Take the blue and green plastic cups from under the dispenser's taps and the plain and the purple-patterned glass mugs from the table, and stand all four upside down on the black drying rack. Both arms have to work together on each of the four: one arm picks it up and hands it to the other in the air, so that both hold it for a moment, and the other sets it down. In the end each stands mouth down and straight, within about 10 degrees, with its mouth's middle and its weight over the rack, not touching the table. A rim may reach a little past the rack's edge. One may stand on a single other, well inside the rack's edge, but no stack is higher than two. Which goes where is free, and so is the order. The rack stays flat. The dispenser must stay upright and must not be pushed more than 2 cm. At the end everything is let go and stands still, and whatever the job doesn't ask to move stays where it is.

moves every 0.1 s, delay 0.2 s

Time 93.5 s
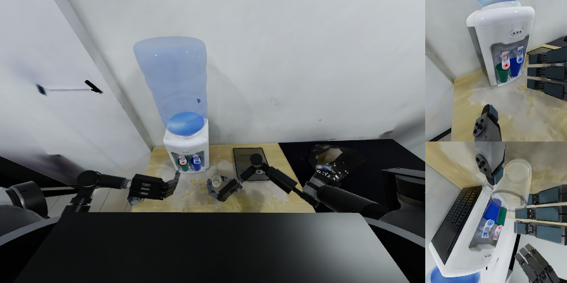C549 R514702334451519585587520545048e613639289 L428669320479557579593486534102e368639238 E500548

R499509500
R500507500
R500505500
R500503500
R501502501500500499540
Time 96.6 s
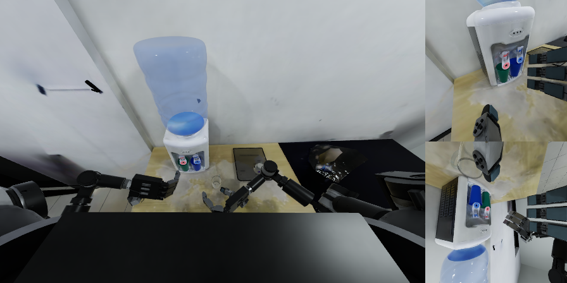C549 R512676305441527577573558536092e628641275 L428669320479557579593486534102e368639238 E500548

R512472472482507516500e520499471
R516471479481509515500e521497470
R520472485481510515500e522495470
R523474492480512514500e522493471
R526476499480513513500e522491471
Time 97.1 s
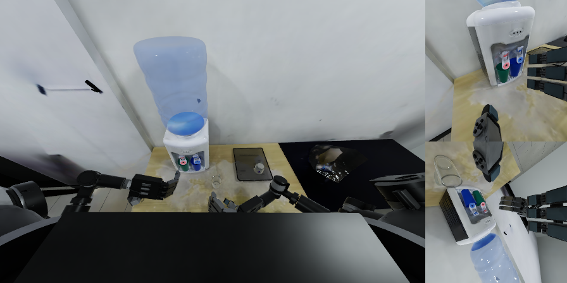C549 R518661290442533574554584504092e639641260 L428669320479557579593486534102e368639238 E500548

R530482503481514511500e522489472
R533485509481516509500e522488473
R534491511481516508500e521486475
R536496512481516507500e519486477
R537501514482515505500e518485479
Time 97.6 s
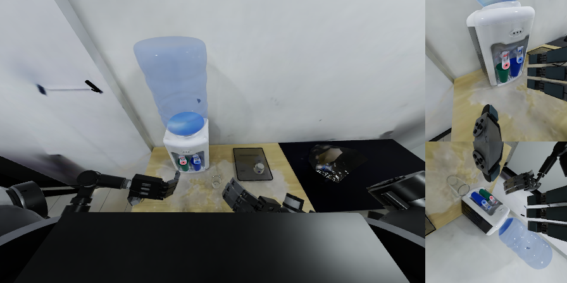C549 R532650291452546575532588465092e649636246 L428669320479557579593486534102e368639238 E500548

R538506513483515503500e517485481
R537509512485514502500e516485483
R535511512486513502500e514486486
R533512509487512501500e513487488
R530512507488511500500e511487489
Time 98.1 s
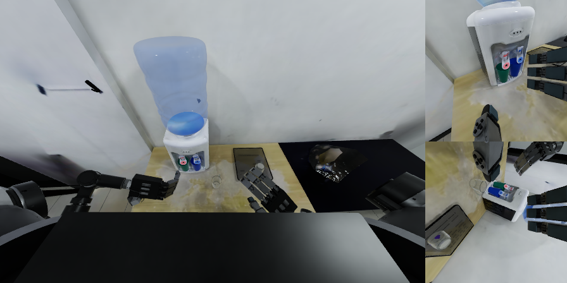C549 R553651299470567567507572431092e659628235 L428669320479557579593486534102e368639238 E500548

R525512505490509499500e509489491
R520510504492507499500e507492494
R515507502494505500500e505494496
R508505501497503500500e502497498
R503502500e500500499
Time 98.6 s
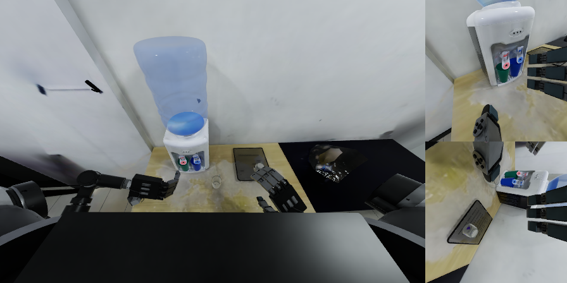C549 R566656302481579559495559419092e664622230 L428669320479557579593486534102e368639238 E500549

hold
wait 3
L502502500e502501500
L508507502498498499500e506502500
L515513504496496498500e511504502
L523518506495495498500e516506503
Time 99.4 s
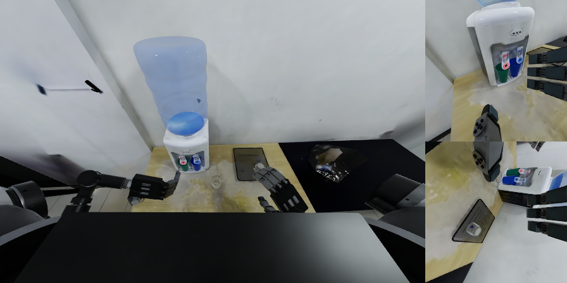C549 R568657303482580557493557418092e664621230 L428669320480557579593486534102e368639238 E500548

L532522506494495499500e521507505
L540524504493495499500e525508506
L548525502493495499500e528507507
L555523501494497500500e530507509
L561519498496499500500e531506511
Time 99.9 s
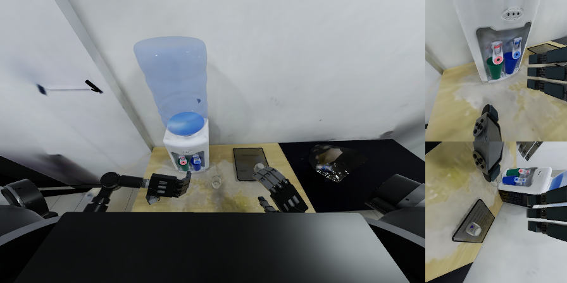C549 R568657302482580557493557418092e664621230 L443679321475566571590488543102e377642240 E500548

L565513495498500501500e531504511
L568507494500501502500e531503513
L569501491503503502500e529501513
L567494490505505501500e527500513
L562490488507505501500e525499512
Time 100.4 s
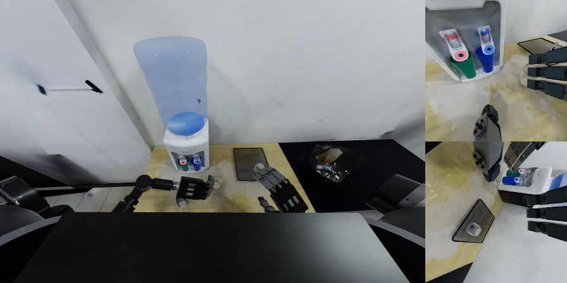C549 R568657302482580557493557418092e664621230 L476688319473571565589492546103e393645246 E500548

L555487489508505501500e522498511
L547485490508505500500e518498511
L538485492508504500500e514498509
L528488493506503499500e510499506
L515493496504502499500e505499503
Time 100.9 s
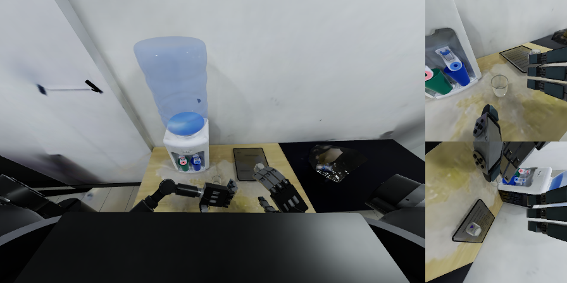C549 R568657302482580557493557418092e664621230 L509682312478561576593488536103e406644252 E500548

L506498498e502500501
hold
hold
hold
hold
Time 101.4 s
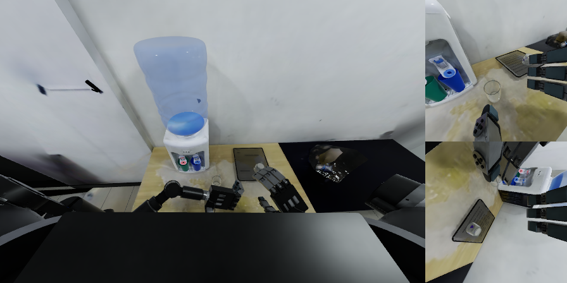C549 R568657302482580557493557418092e664621230 L515679310481557580593486533103e409644254 E500548

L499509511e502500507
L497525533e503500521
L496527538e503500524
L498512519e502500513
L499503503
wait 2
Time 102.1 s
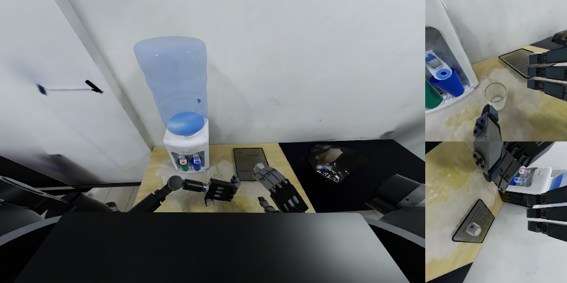C549 R568657302482580557493557418092e664621230 L514688323480556580593486533103e410643261 E500548

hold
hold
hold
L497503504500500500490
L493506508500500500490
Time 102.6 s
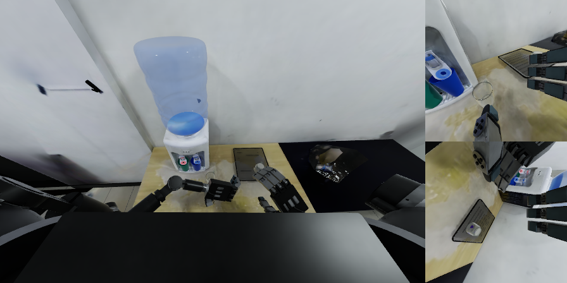C549 R568657302482580557493557418092e664621230 L514688322480557580593486533103e410643261 E500548

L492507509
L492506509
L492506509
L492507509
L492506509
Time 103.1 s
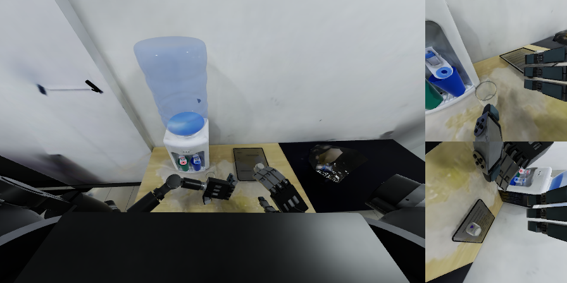C549 R568657302482580557493557418092e664621230 L511690326481557580593485533092e408644263 E500548

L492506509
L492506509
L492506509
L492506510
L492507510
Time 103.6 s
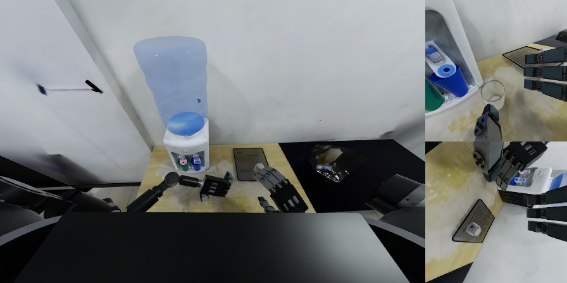C549 R568657302482580557493557418092e664621230 L507693330481557580593486533092e406644265 E500548

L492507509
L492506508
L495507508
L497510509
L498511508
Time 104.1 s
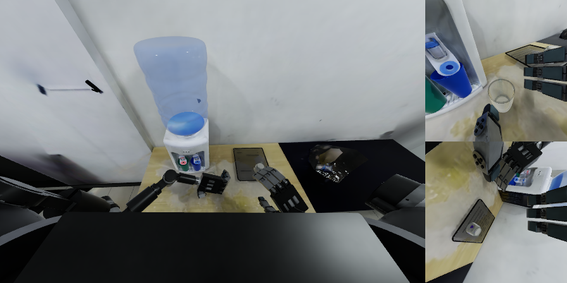C549 R568657302482580557493557418092e664621230 L503697335481557580593486533092e404643268 E500548

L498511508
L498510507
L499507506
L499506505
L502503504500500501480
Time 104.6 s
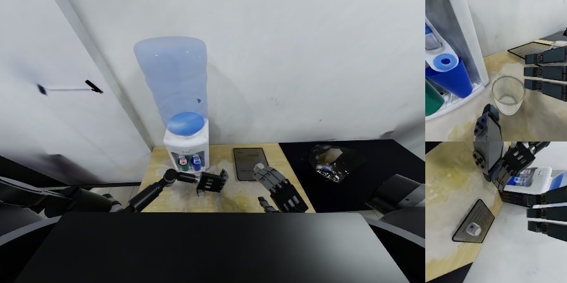C549 R568657302482580557493557418092e664621230 L501703340480557580593486533092e406643271 E500548

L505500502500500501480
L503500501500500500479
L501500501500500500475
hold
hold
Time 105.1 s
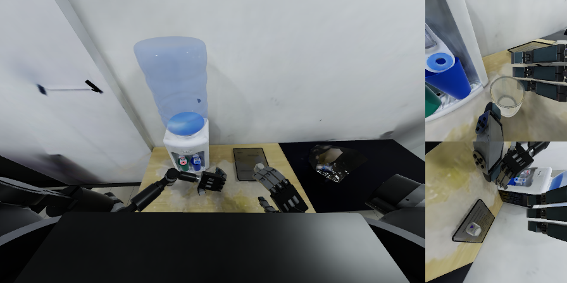C549 R568657302482580557493557418092e664621230 L502704341480557580593486533050e408642272 E500548

hold
hold
L500494500
L500488500
L500477500
L500468500
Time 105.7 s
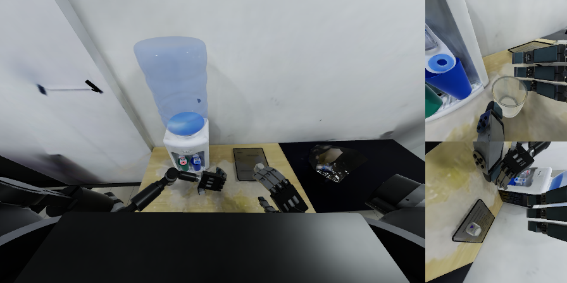C549 R568657302482580557493557418092e664621230 L502702341480557579593487534047e407642273 E500548

L499466501
L500465501
L500465501
L500465501
L500480501
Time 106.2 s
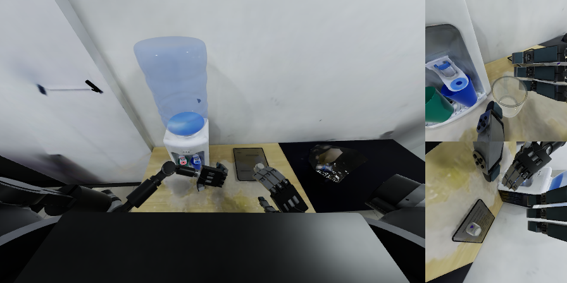C549 R568657302482580557493557418092e664621230 L502687341480558579593487534047e404642275 E500548

L500496501
hold
hold
hold
hold
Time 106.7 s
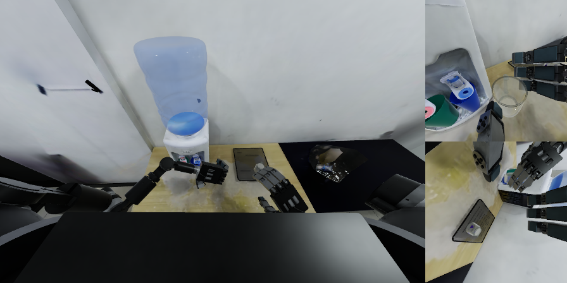C549 R568657302482580557493557418092e664621230 L502677342480557580593487533047e404642277 E500548

hold
L502500497498499498500e501501498
L507499489493497494500e503502492
L514498479486494490500e506503485
L520495472480492485500e509504479
L524491467474490482500e512504473
L524487464468487479500e513503468
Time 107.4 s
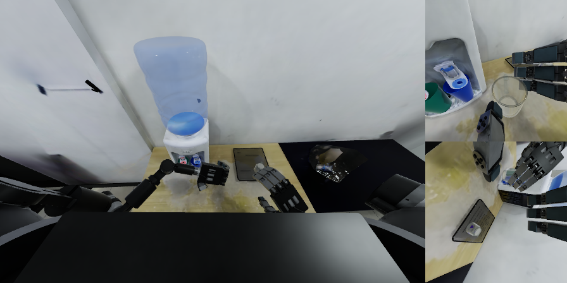C549 R568657302482580557493557418092e664621230 L506677335482570569589482541047e405643272 E500548

L523484465465484477500e513502462
L519483469461483476500e514500460
L514481476459482475500e515497459
L507482482458481475500e515495458
L500486489457481476500e514492459
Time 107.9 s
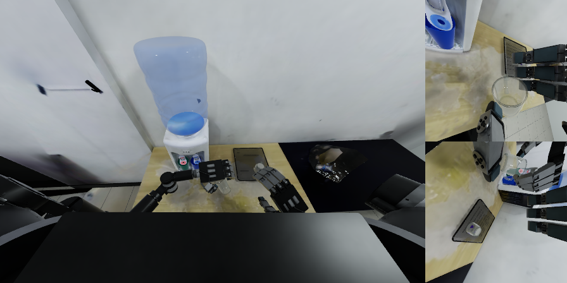C549 R568657302482580557493557418092e664621230 L517669319504599517569485571047e411644256 E500548

L494491495459481477500e513490461
L488495500462481479500e512489464
L484500502465482481500e511488468
L483505504470484483500e510489473
L483508503475486486500e508490479
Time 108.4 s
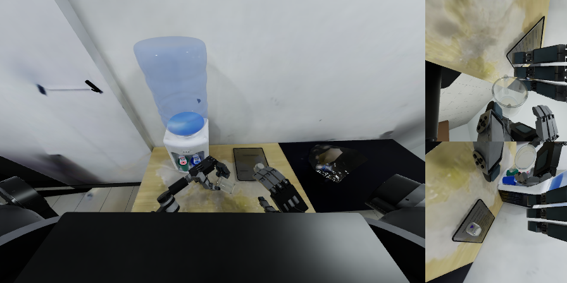C549 R568657302482580557493557418092e664621230 L515662314554569452538531587047e419639234 E500548

L486507502482490490500e505492484
L491505500490494494500e503496491
L497502500496498498500e501498496
hold
hold
